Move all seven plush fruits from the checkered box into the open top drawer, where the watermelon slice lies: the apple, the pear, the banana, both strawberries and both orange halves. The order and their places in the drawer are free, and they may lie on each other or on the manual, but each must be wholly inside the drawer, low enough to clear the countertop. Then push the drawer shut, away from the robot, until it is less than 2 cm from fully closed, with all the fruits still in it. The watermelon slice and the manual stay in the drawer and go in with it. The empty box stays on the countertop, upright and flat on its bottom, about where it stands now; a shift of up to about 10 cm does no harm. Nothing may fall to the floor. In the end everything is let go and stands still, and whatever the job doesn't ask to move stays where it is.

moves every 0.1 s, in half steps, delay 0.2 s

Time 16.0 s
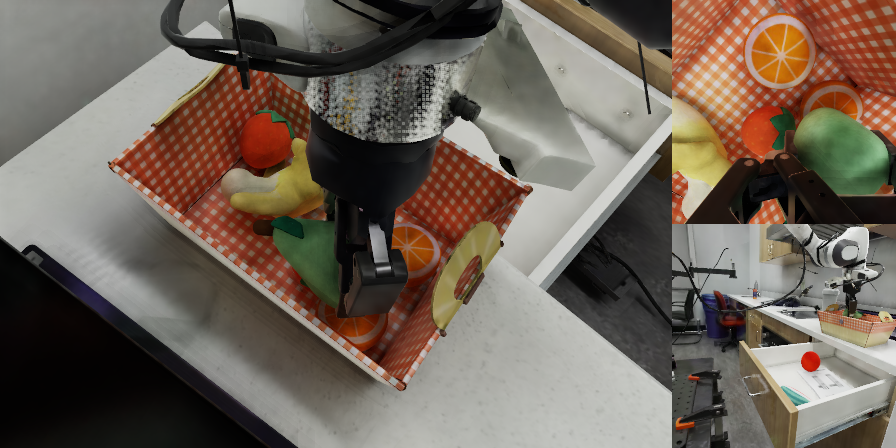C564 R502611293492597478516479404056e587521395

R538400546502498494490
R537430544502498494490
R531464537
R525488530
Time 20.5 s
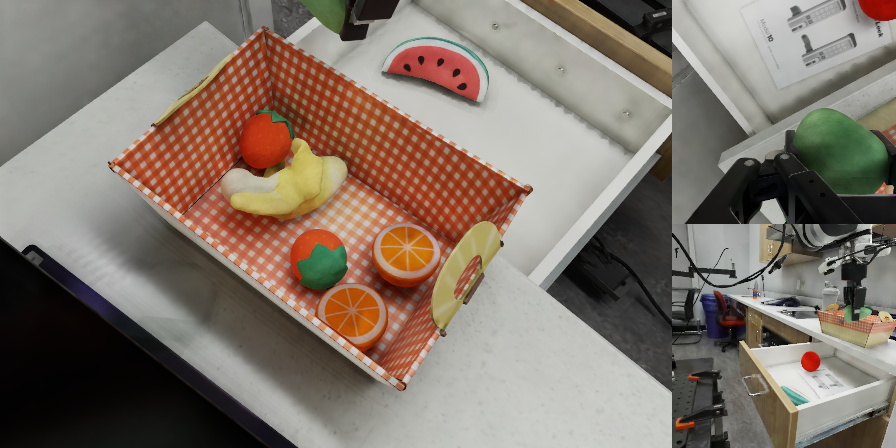C564 R502607352486599495528499404056e599495420

R512674532517484513490
R504676523517486513490
R502666511512490513490
R500656504509492512490
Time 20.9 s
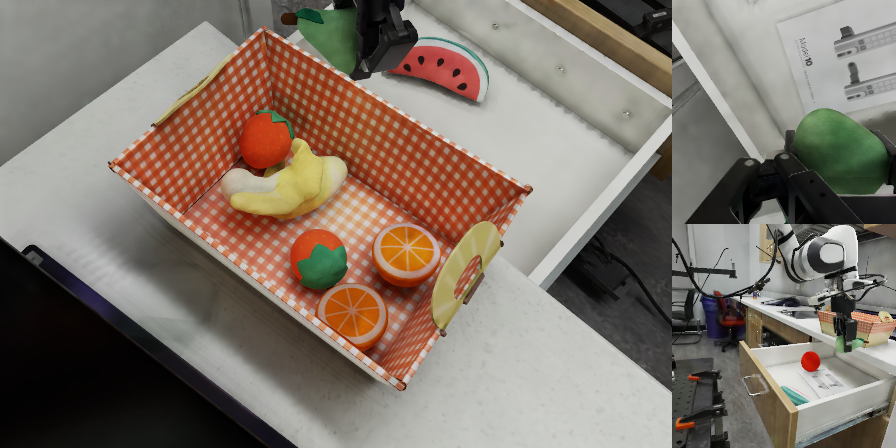C564 R504632361481598503536510407055e595500414

R501630498504496508490
R498608495502498507490
R495576492
R493552489
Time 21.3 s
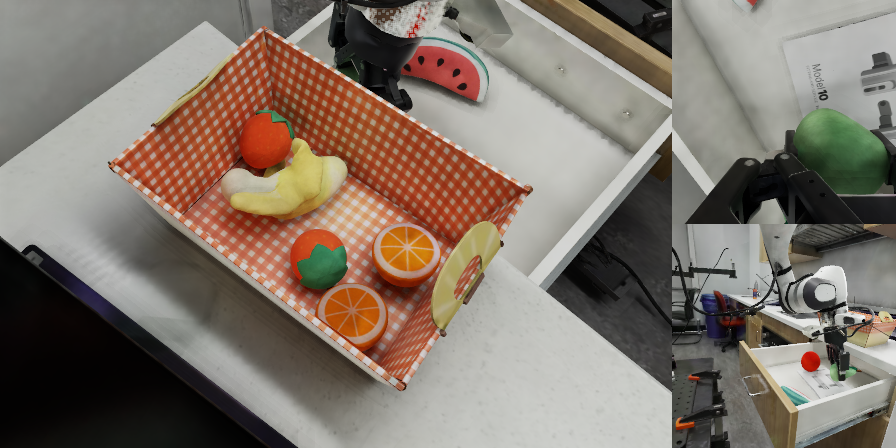C564 R505655363479597507539515409055e588511404

R496530488499498504525
R498516489499498504525
R502506490499498504525
R503502491499498504518
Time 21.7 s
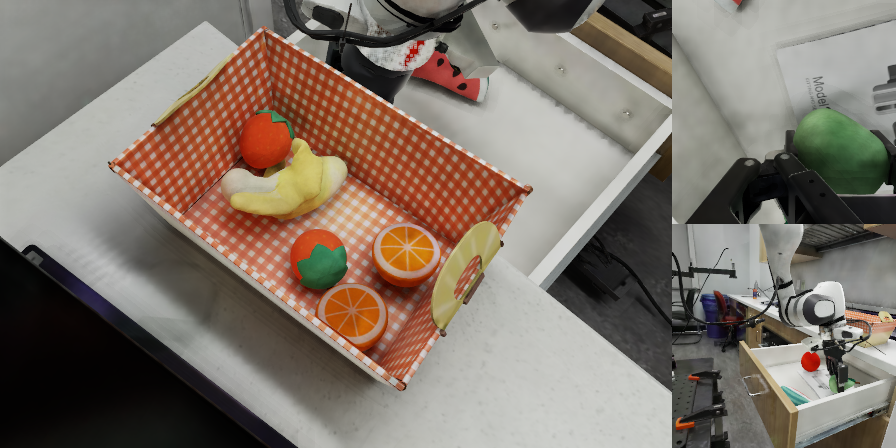C564 R504664363478597508539516409059e585517400

R505480491497498503509
R505458491
R507410494
R510364497499498502500
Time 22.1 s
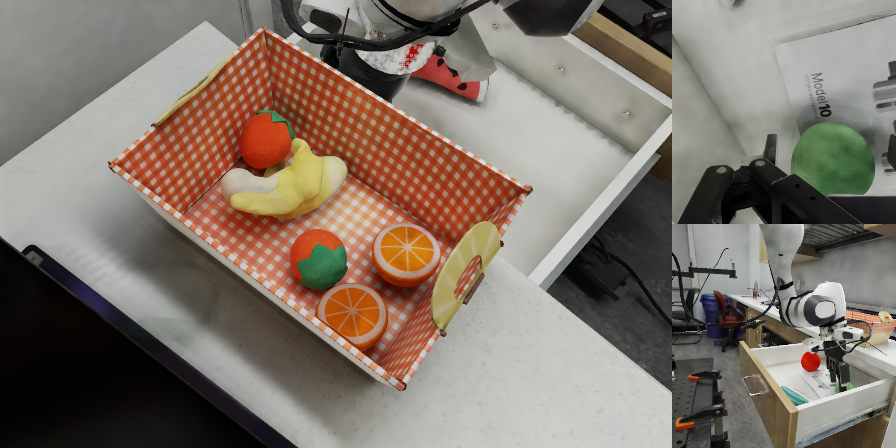C564 R504664363477597507539516409080e585517400

R515328499504494500500
R523306500509490499500
R530302498511486498500
R532306499513484499500
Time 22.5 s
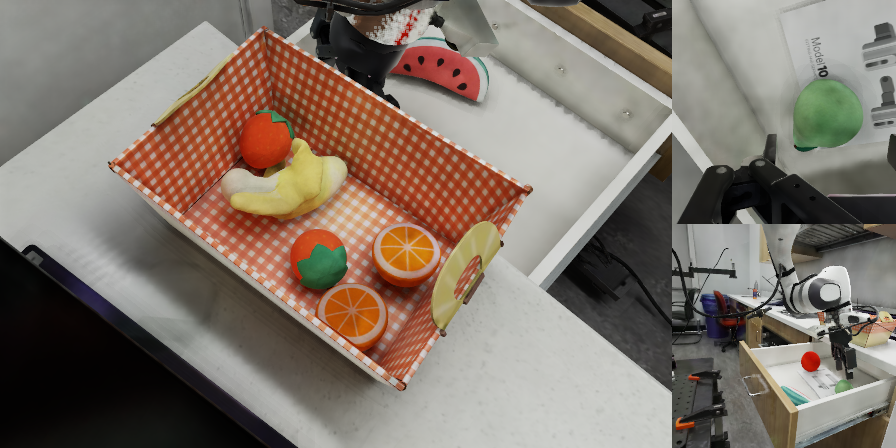C564 R501649360476597507539516409080e589510405

R528314493515482499500
R521318489515480499500
R511332464517480500474
R503344439516480502474
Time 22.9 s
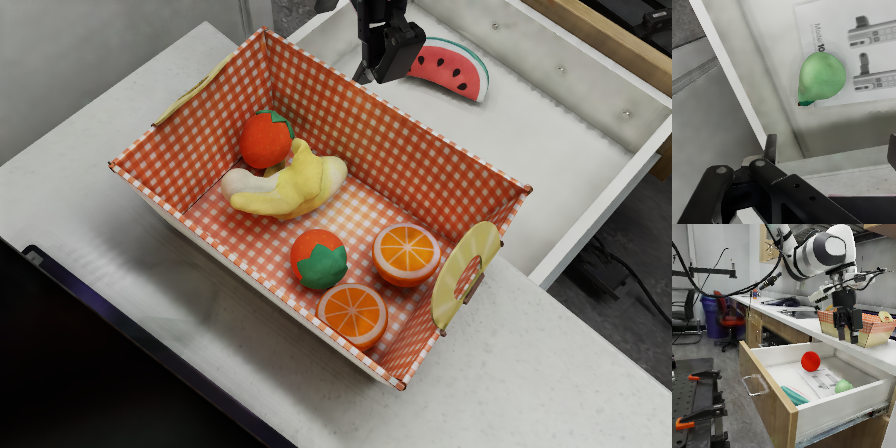C564 R502621357476597510544520412080e598499413

R495382402518480502476
R489416372518480502487
R483460360518482502500
R472494356518484502500
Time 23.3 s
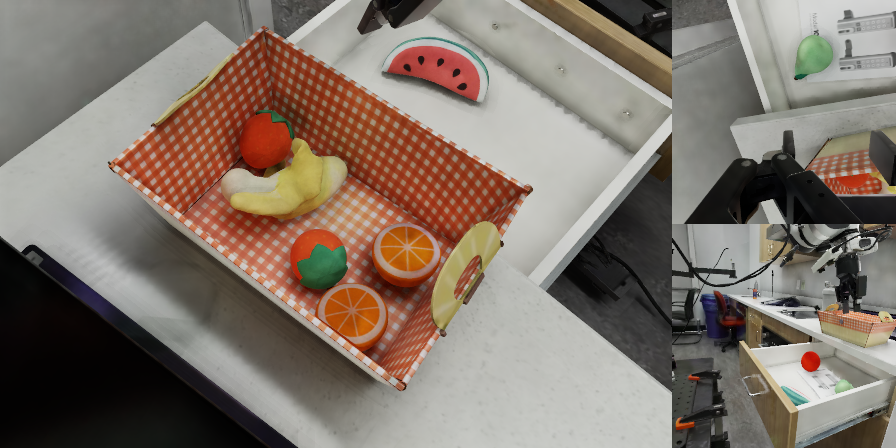C564 R504598348476596514551524417056e602496415

R465518368516488504500
R463526380512490502500
R466522400510492502500
R472514415508494501500
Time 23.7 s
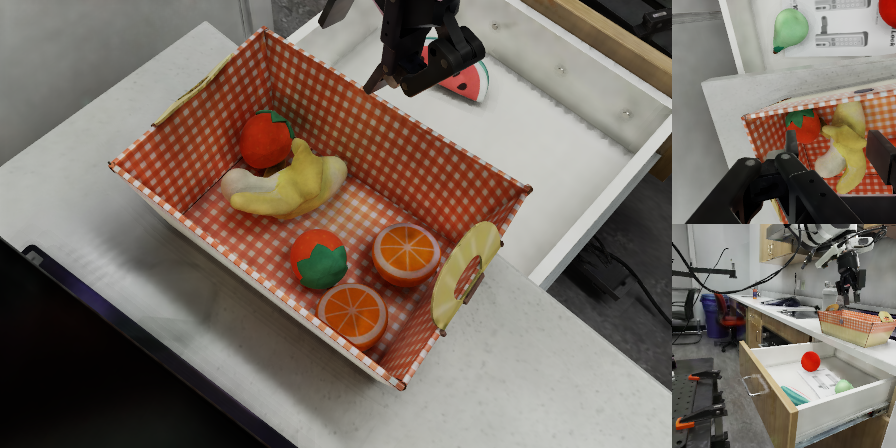C564 R503594328474595518556530423055e598505404

R477506434504496500500
R484502450
R488500470
R491500484
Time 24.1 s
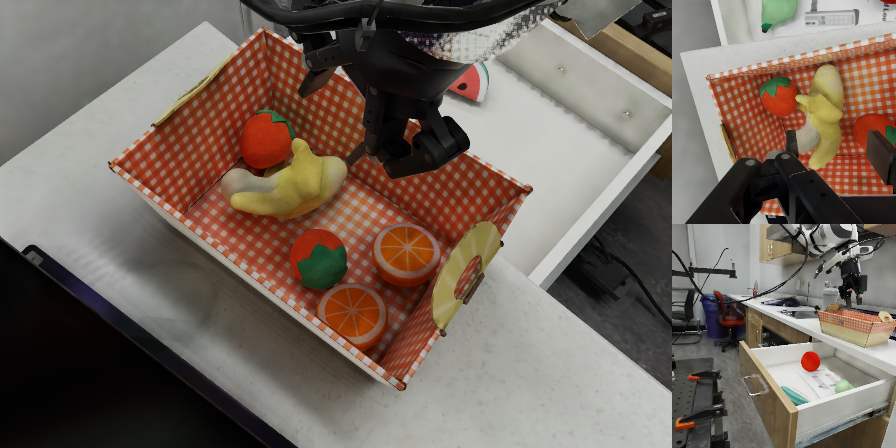C564 R500597316473594521558533426055e594515394

R494498493
R496498499
hold
hold
